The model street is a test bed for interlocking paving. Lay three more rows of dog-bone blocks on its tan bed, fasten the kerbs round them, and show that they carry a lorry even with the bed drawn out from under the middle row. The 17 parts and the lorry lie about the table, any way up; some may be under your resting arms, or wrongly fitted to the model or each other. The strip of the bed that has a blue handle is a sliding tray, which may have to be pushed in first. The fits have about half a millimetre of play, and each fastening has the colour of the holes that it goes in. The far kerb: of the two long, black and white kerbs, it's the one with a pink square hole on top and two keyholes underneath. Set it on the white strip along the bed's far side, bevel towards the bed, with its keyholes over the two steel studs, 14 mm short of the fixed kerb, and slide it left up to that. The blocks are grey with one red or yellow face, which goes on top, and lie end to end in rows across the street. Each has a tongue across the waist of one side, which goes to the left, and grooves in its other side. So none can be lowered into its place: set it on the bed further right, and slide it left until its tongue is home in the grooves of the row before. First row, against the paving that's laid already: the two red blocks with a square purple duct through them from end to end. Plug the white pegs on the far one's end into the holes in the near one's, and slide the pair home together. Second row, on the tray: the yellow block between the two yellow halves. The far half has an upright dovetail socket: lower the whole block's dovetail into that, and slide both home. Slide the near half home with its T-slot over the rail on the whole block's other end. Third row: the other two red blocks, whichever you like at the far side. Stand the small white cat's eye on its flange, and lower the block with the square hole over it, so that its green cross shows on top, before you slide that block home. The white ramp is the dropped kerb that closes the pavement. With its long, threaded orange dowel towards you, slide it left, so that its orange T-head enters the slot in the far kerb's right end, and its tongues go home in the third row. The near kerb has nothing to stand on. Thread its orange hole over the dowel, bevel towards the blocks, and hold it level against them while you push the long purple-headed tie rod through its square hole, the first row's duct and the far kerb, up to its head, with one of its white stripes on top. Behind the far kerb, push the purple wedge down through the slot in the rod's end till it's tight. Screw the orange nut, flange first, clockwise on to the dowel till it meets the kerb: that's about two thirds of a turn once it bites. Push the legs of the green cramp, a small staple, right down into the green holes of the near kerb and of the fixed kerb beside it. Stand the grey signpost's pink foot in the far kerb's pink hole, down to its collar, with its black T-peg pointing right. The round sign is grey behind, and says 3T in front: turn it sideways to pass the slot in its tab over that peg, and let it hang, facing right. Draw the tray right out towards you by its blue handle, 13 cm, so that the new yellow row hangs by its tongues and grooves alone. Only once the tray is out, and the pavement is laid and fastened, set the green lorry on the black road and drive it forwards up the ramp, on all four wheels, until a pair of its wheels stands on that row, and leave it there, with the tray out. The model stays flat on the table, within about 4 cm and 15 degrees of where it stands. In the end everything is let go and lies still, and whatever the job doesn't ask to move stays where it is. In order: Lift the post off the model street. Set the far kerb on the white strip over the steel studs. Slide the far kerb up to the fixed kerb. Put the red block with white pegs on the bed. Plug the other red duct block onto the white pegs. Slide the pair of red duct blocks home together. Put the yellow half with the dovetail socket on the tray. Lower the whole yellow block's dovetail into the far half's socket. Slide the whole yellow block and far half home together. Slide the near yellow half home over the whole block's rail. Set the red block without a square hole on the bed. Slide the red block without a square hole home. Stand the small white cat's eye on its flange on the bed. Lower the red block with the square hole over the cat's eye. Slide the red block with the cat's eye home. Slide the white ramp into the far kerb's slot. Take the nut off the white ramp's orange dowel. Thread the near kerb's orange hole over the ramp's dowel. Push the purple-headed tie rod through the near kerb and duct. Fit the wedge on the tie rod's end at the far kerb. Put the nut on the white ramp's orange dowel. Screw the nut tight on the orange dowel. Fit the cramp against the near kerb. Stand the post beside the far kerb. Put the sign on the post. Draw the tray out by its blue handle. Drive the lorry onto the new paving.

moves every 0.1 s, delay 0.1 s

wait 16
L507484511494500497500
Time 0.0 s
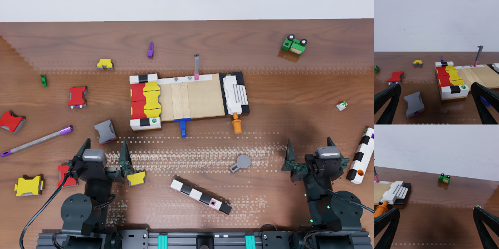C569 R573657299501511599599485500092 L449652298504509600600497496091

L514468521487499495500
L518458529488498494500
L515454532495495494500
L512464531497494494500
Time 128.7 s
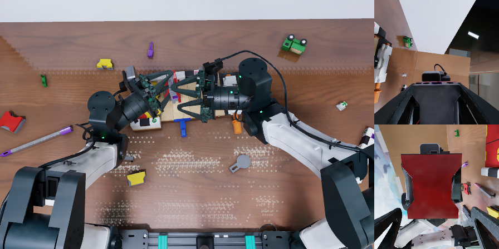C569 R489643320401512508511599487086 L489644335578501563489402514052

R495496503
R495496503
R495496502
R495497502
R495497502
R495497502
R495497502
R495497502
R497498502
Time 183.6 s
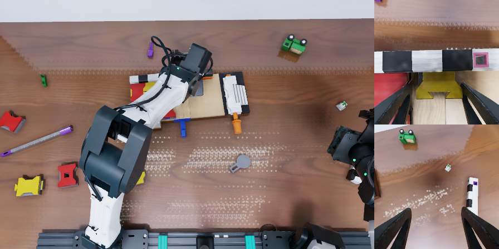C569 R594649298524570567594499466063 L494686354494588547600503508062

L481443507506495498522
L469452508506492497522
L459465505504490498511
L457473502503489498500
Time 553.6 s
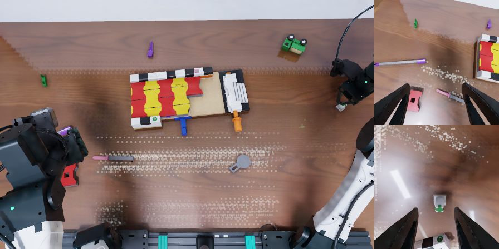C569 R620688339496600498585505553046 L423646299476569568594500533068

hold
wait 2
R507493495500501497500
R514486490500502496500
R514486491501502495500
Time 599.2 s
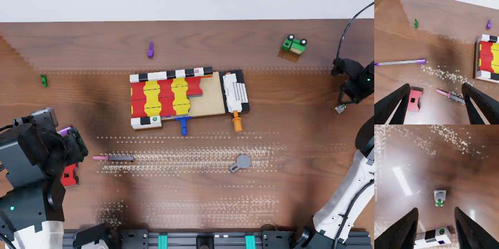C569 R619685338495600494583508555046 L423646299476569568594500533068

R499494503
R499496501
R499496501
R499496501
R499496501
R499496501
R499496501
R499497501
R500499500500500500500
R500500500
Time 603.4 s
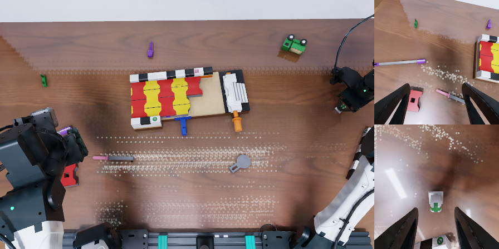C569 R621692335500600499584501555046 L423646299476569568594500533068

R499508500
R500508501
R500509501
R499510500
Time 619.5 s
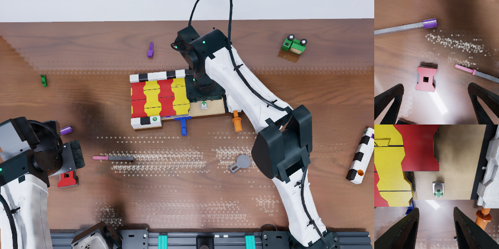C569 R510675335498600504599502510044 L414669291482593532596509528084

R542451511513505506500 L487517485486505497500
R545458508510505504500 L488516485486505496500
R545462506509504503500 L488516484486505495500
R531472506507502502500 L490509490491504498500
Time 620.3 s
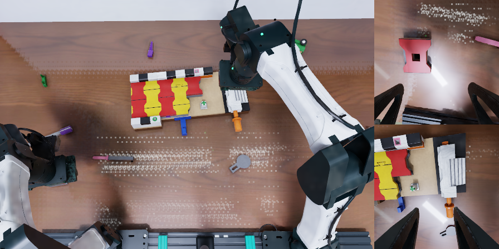C569 R530659337492597521600508501044 L409681280496600506598503520084

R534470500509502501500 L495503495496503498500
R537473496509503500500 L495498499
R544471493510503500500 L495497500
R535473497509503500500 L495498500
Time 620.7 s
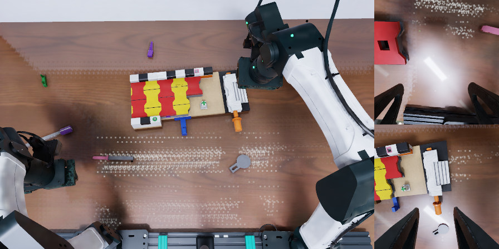C569 R540653336492596528600509497044 L409683279499600501599501517084

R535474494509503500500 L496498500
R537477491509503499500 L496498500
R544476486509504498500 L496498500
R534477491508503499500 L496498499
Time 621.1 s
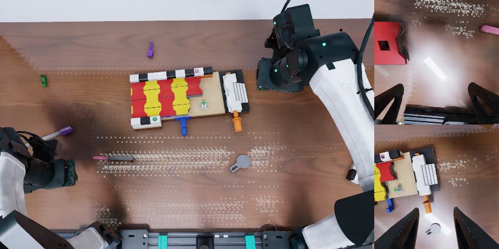C569 R550649333493593535599510493044 L409683279499600501599501517084

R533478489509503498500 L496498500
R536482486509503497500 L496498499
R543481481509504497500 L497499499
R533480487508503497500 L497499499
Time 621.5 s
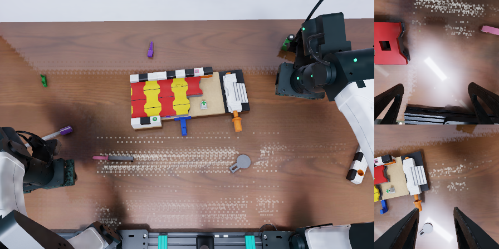C569 R560645329495591542599510489044 L409683279499600501599501517084

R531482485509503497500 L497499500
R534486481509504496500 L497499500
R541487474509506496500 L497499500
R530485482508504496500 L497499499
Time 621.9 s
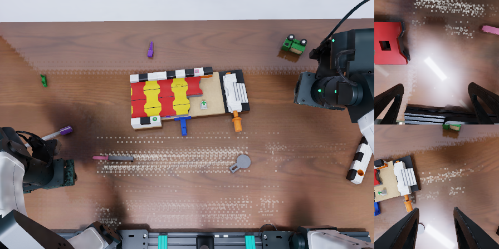C569 R570642323499587549598510484044 L409683279499600501599501517084

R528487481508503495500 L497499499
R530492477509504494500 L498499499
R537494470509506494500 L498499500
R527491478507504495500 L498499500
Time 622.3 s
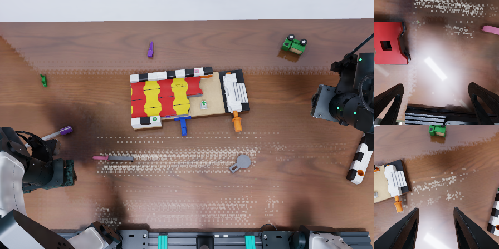C569 R578641316505583556598508479044 L408683279499600501599501517084

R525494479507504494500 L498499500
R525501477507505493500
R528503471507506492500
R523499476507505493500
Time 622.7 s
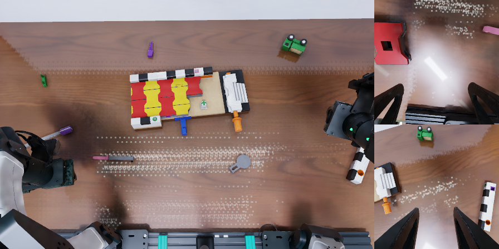C569 R586642308512578562596506474044 L408682279499600501599501517084

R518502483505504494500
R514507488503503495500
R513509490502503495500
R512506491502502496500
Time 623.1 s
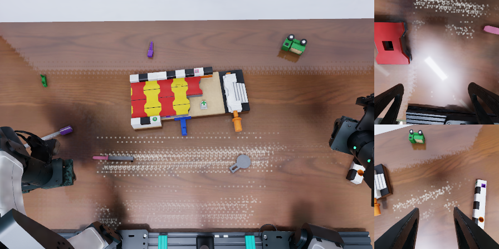C569 R590645302518573566595503470044 L408682279499600501599501517084

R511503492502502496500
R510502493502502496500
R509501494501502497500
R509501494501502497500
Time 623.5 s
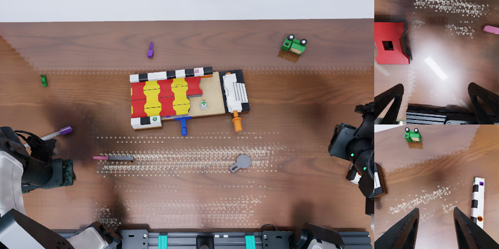C569 R591649300520572566595502469044 L408682279499600501599501517084

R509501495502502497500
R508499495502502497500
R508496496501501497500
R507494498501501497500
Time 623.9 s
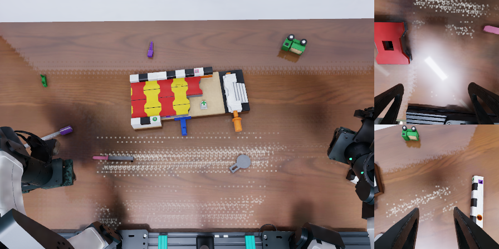C569 R592651299521571567595502468044 L408682279499600501599501517084

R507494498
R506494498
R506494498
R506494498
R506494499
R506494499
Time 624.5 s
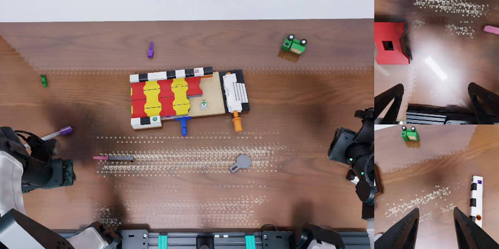C569 R592651299522571567595501468044 L408682279499600501599501517084

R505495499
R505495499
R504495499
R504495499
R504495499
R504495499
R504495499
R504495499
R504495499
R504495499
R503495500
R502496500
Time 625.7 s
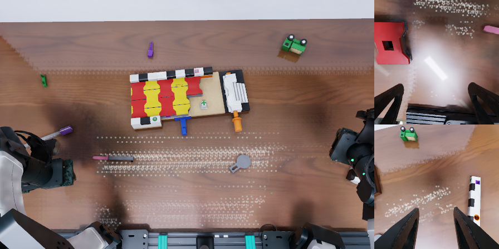C569 R593651299523571567595500467044 L408682279499600500599501517084

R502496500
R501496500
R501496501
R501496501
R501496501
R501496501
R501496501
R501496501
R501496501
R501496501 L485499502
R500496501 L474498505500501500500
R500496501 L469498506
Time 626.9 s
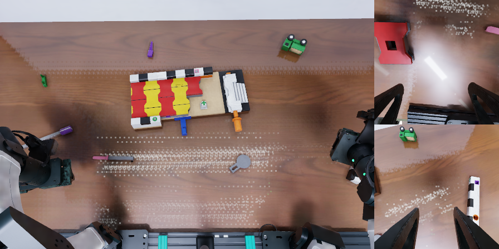C569 R594650298523571567594500467044 L405682279499600500598501518084

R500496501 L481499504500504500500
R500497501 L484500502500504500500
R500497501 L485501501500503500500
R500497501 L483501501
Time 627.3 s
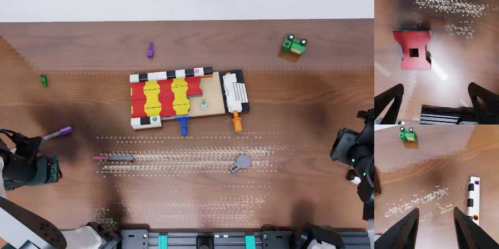C569 R594650298523571567594500467044 L397682280499600500599501517084

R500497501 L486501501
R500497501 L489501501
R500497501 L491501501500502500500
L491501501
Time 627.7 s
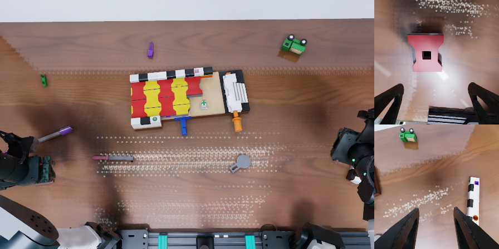C569 R594650299523570567594500467044 L393682280499600500599500516084

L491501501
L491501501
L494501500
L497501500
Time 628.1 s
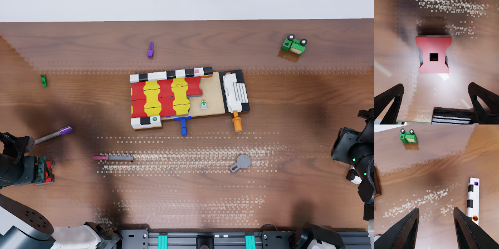C569 R594649299524570567594500467044 L390682281499600500599501516084

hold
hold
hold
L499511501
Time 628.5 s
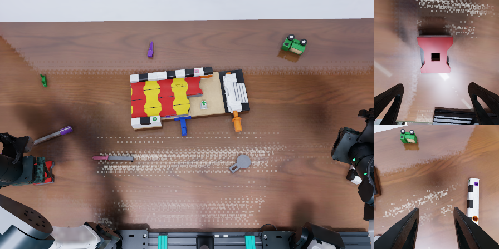C569 R594649299524570567594500467044 L389682281499600500599500515084

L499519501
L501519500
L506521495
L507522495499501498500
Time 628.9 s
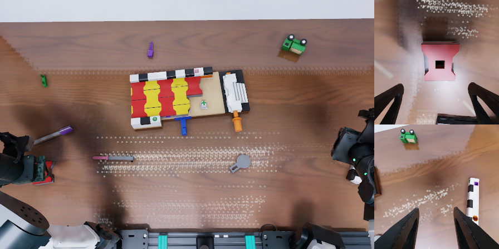C569 R594649299524570567594500467044 L388685282498600501599502515084

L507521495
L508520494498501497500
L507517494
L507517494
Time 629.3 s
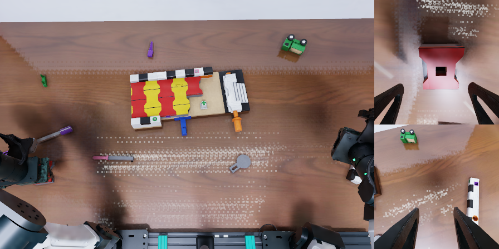C569 R594649299524570567594500467044 L387690282498600502599502514084

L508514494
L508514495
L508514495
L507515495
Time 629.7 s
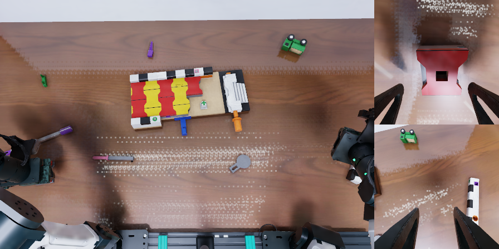C569 R594649299524570567594500467044 L387693282498600501599502514084

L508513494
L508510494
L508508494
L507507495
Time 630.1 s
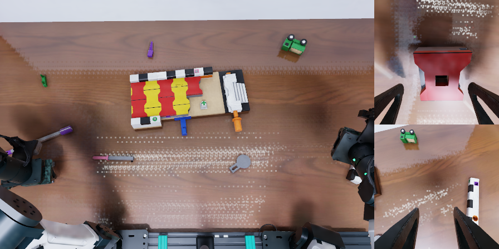C569 R594649299524570567594500467044 L387694282498600501599501514084

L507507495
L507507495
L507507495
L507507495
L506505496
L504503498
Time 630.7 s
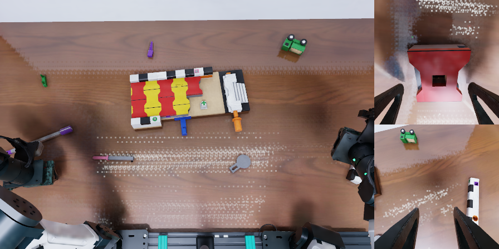C569 R594649299524570567594500467044 L389696281499600500599501514084

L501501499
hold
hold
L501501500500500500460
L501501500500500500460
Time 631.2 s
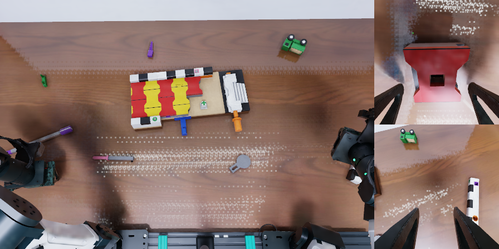C569 R594649299524570567594500467044 L389696281500600500599500514074

L501501499500500500460
L501501499500500500460
L501501499500500500460
L501501499500499500460
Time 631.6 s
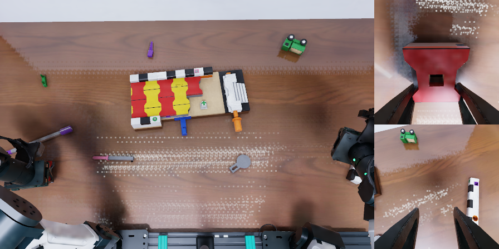C569 R594649299524570567594500467044 L389696281500600500599500514052

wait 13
L502483500
L503466500
L505453515
L498445538505500506490
